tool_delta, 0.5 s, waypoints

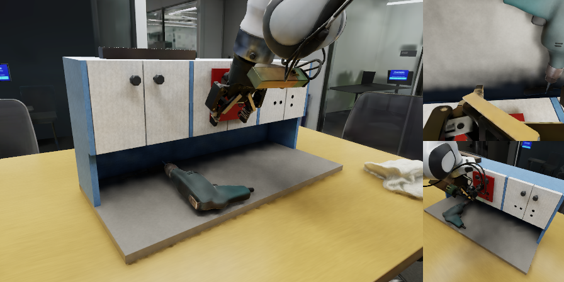R 46 166 649, -24 93 28, -82 -4 -57, 87. Camera 360, 1 31 95, 100 -3 0

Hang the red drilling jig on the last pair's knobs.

R477447439502477494501
